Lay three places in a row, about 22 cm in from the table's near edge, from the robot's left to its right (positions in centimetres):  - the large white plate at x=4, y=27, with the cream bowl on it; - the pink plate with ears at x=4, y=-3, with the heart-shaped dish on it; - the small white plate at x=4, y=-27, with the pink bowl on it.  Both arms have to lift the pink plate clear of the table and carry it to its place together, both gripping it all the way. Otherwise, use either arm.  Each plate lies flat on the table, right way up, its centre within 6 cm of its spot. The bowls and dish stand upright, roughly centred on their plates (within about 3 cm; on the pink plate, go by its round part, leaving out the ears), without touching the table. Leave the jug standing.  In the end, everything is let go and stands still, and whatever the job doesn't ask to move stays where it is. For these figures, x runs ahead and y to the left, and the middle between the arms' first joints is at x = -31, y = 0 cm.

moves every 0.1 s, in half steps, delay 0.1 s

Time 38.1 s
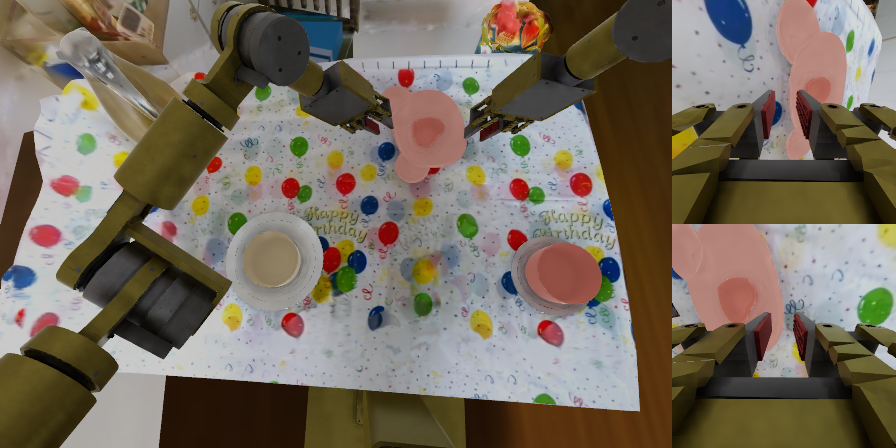C575 R557641335480597514597521492025e613564258 L513644343554582516583444506024e429580263

hold
hold
hold
hold
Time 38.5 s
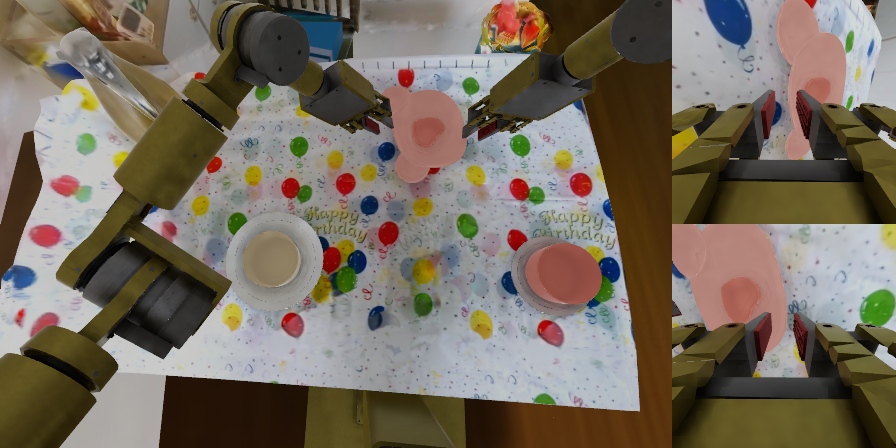C575 R557641335480597515597521492025e613563258 L513644343554582516583444506024e429580263

R498514502 L510510505
R498528506 L520520507
R496532504498502500500 L522524507
R494532502 L520524507
R494526502 L516520505
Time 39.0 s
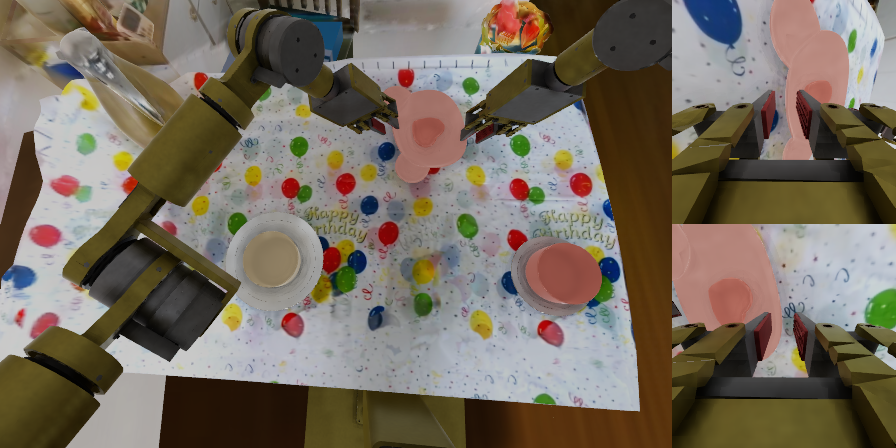C575 R558646337481597514597521491025e611563258 L517647345554582516583444506024e433578264

R496522502 L514516503e510474507
R496514502500500500475 L510510501498500500475e502478508
R498508500500500500475 L504506500500500500475
R498504500500500500486 L502502500500500500487
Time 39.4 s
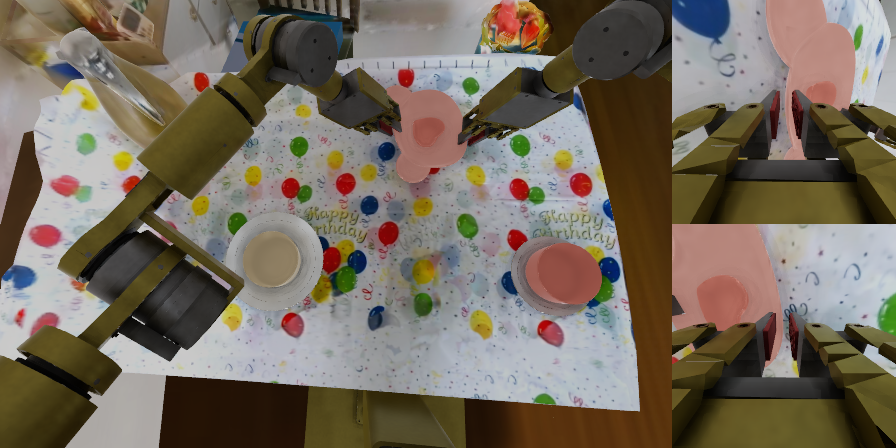C575 R556650338480597515597521491011e609563257 L520650346554582516583444506008e436574265

R500502500500500500493 Le502492502
R500500500500500500493
R500500500500500500493
R500482498 L500480500
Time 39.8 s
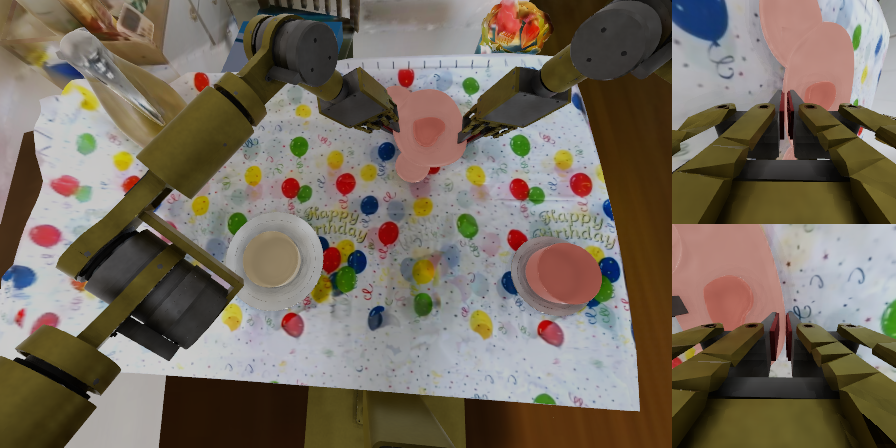C575 R556650338480597515597521492007e608563257 L520650346555582516583444505003e436573265

R500462498 L500460500
R500454502 L500454502
R500454502 L500454502
R500474502 L500474502
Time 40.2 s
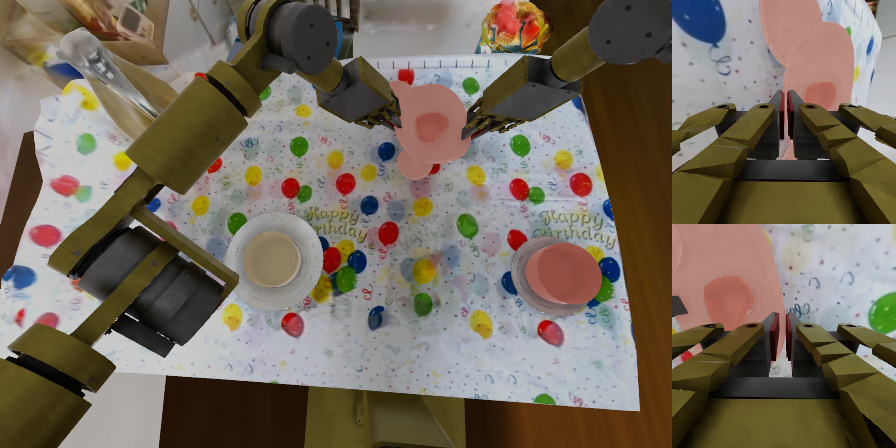C575 R556643337481597514597521492007e609561258 L520643345554583515583444506003e435572266

R500494502 L500494502
hold
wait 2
R499500480 L499500482
R498500462500504500493 L498500466500502500498
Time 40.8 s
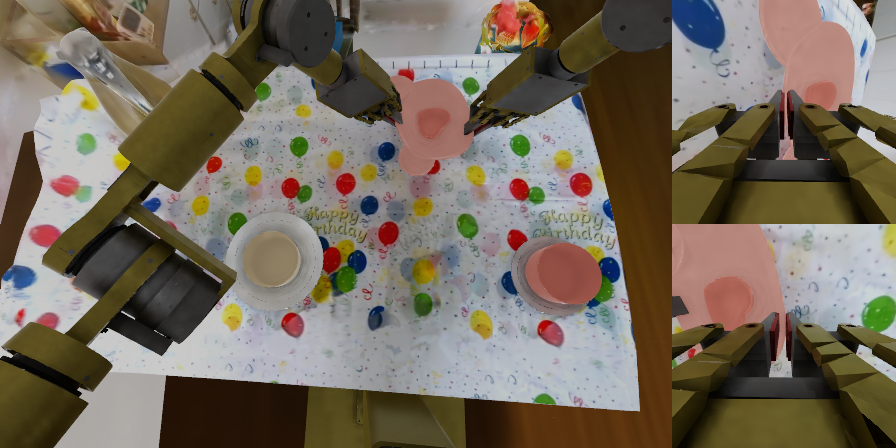C575 R556640337480597515597521492007e611561258 L520641345554583516583444506003e433573265

R496504436 L497502440
R495504414500504500493 L495502420500504500498
R496506402500506500493 L495504406500508500498
R492502394 L492504402500506500498
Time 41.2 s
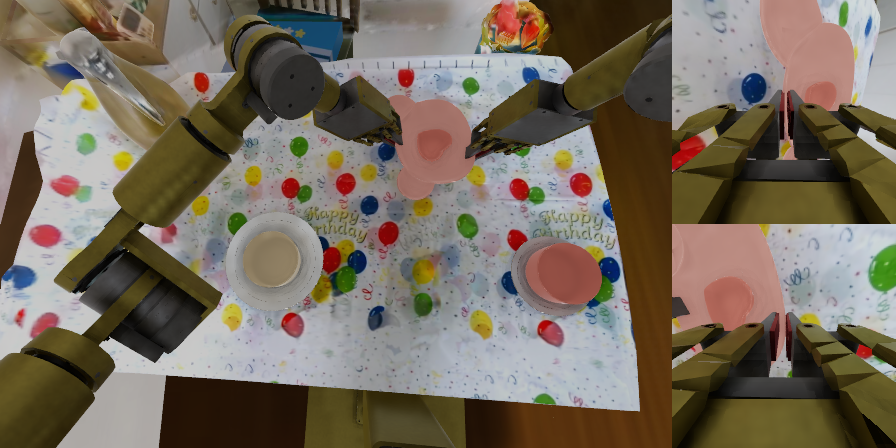C575 R555640321481597515597521488007e621574255 L519641330555583514583444504003e424585261

R492504392500504500493 L494502402500506500498
R492504394500506500493e500580458 L494504400500506500498
R492504392498504500493e485584453 L494502400500506500498
R488506391498506502493 L494502400500506500498
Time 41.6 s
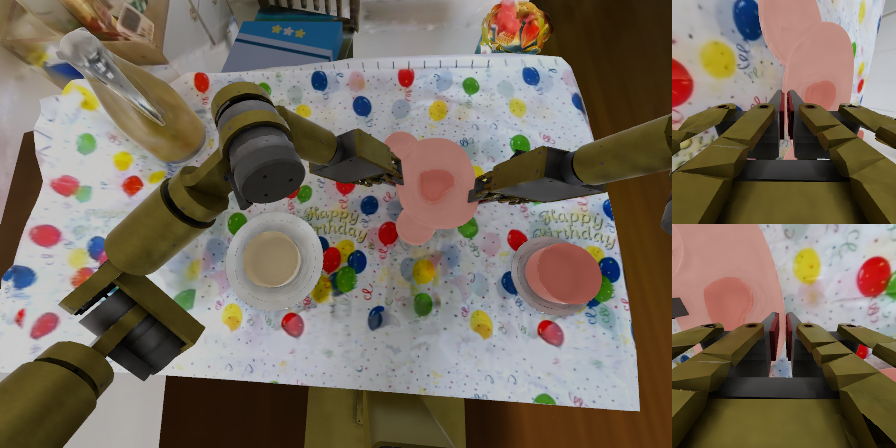C575 R554640298482597517597521484007e626589248 L518641308555582512583444500003e415597254

R490504394 L494506400500506500498
R490508392500504502493 L494508400500506500498
R490514400500504500493e463568442 L495516408500506500498e495550450
R491522408498504500493e454572434 L495524416498506500498e503554446
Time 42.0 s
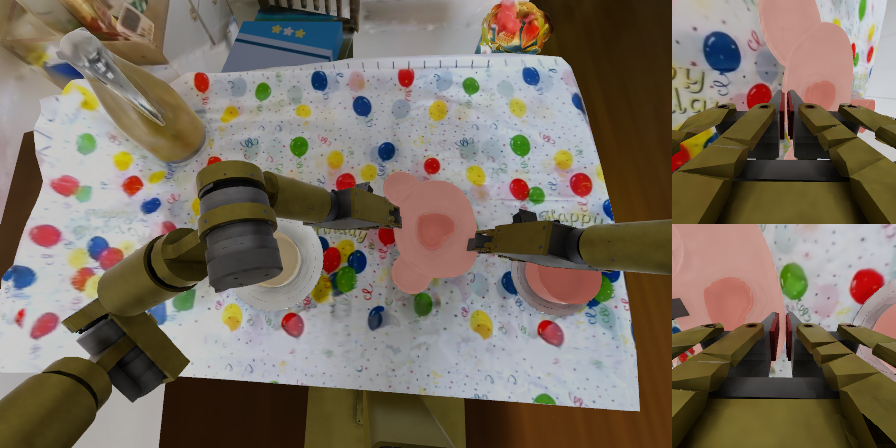C575 R552641276482597518595522479007e624601240 L517641288556583510583445496003e410605247

R489532441 L501530448
R497536476 L501536480
R502530494e490528467 L500530492
R500526496e480530463 L498524498e510522471
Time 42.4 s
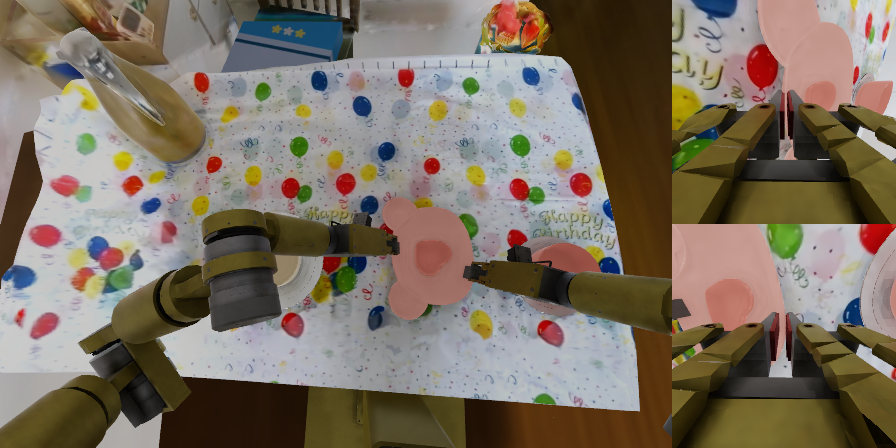C575 R551647266482597518595522478007e620610231 L516648278556583508583445495002e410612239

R496516496500500500517 L498514500500500500522e515520475
R500506498500500500517 L502504498500498498522
R500504498498500500514 L502502500502502500517
Re489508491
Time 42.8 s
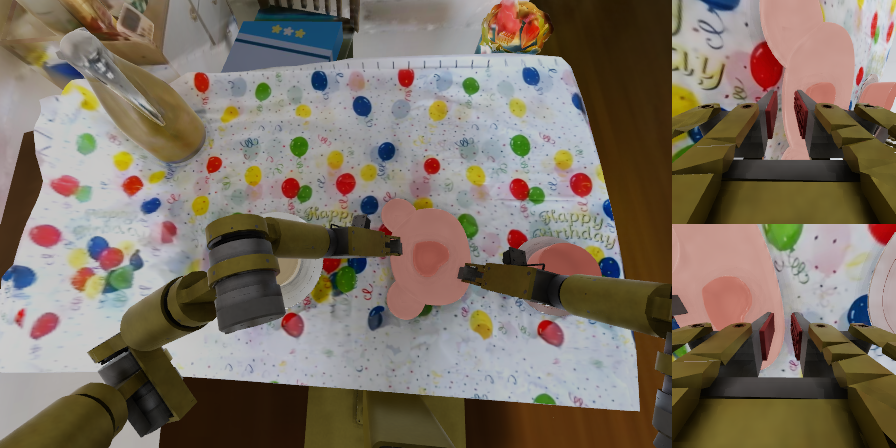C575 R551650266482597517595521477020e618614226 L516650279556583509583444495020e412615236

Re489508491
hold
hold
hold
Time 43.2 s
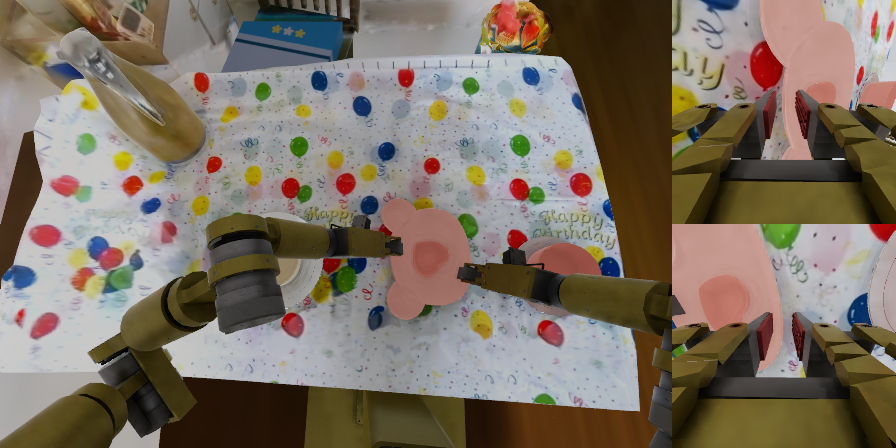C575 R551650265482597517595521477022e617615226 L516650279556583509583444495022e411615236

R504478496 L488482497
R508458492 L474464495
R507436514 L480454537
R506422534e462464538 L488452577
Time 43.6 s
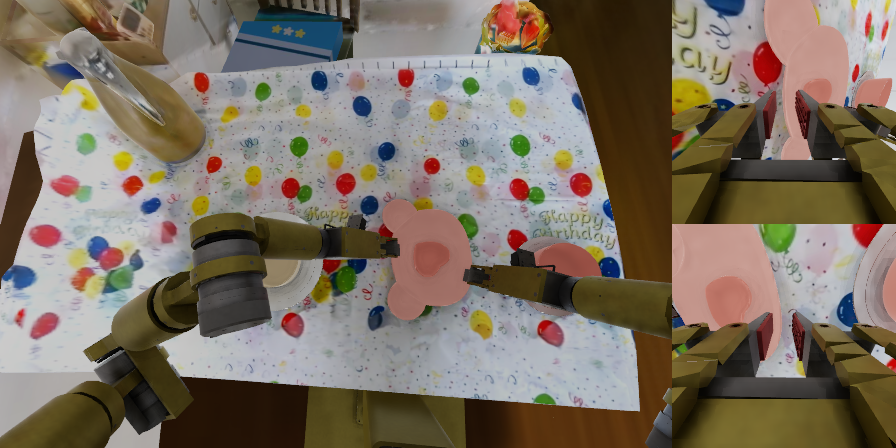C575 R553645265483597516595520477022e615612228 L513646279556582508583444494022e410613238

R503418560e467448552 L466426568e505458546
R500418576 L442402541e490458541
R502434564 L416434533
R500454542 L390470530
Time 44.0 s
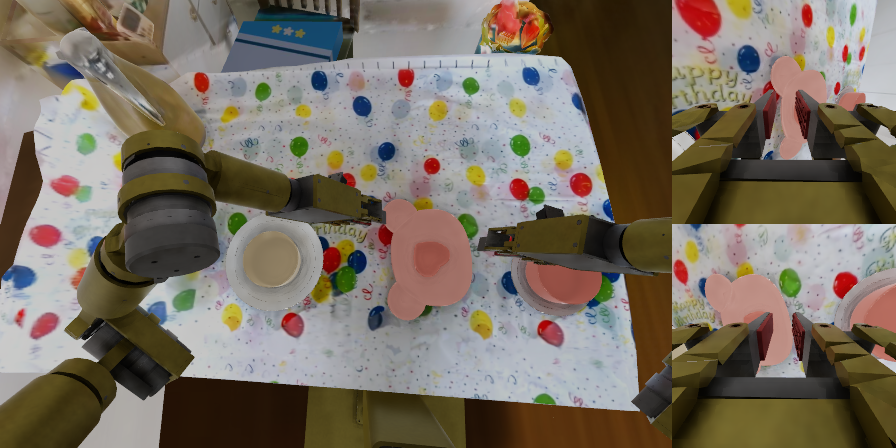C575 R554628277483597517595521477022e610602238 L504630291556582508583444494022e408605246

R501478520e526468529 L383490527
R500494506e535480520 L385498527
R506500504 L413502519
L441502513
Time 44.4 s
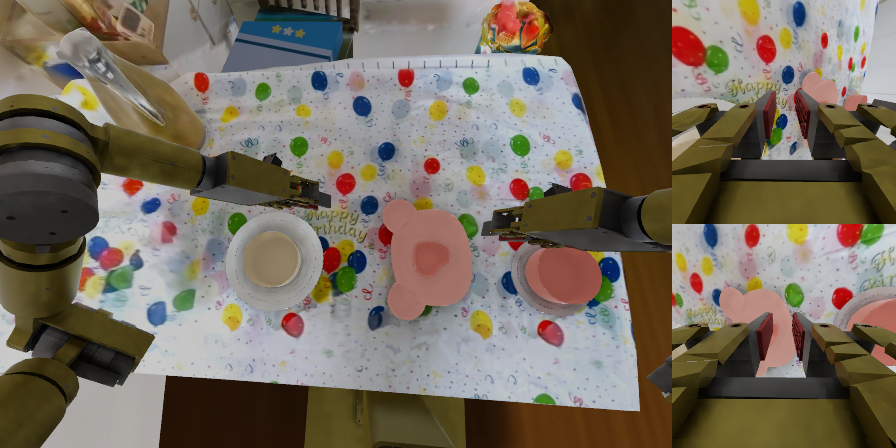C575 R554624281482597516595521477022e612595244 L480627296556582509583444494022e394602244

L472500506
Re512496505 L494500502e506506498
Re512494505 Le508506498
hold
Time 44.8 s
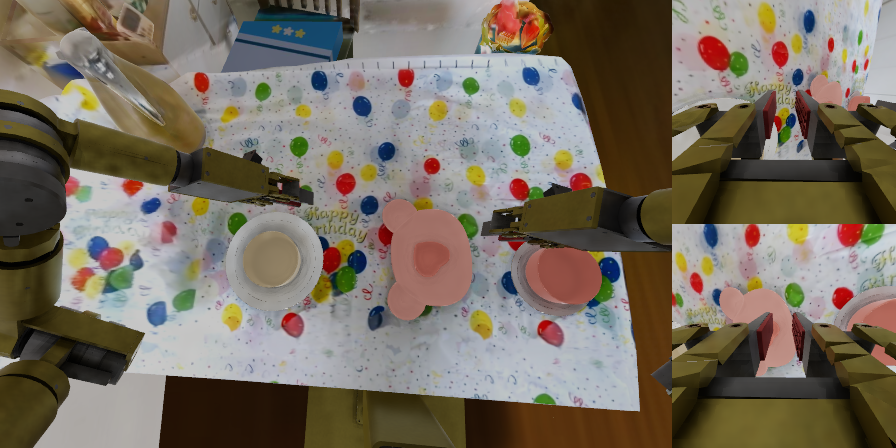C575 R554624281482597516595521477022e613595244 L475627297556582509583444494022e390601243

hold
hold
hold
hold
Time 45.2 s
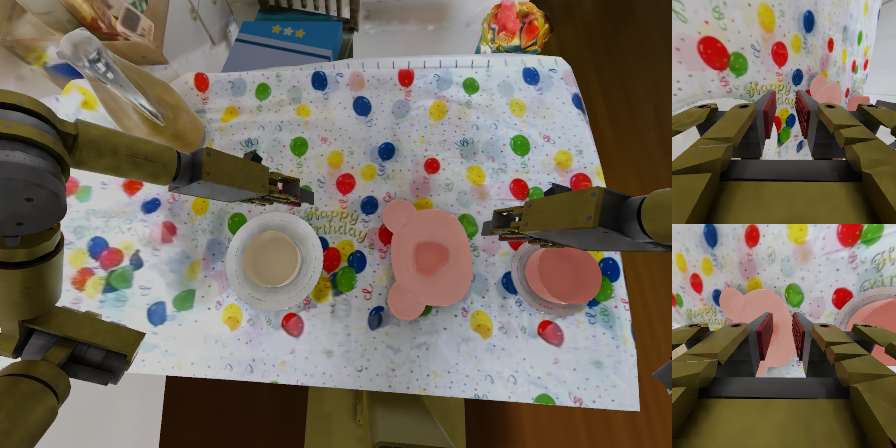C575 R554624281482597516595521477022e613595244 L475627297556582509583444494022e391602243

hold
hold
hold
hold
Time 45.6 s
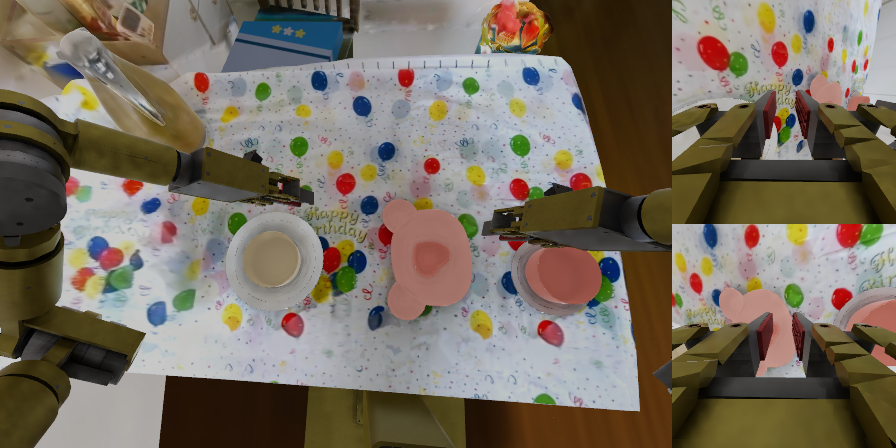C575 R554624281482597516595521477022e613595244 L475627297556582509583444494022e391602243

hold
hold
hold
hold
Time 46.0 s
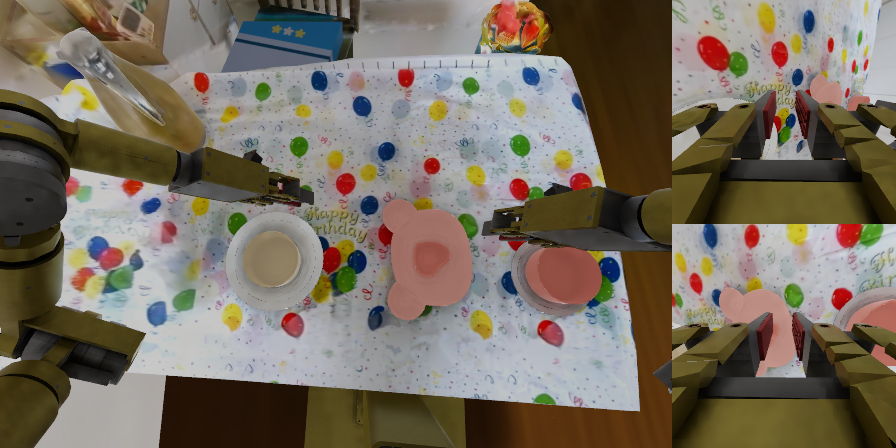C575 R554624281482597516595521477022e613595244 L475627297556582509583444494022e391602243

done
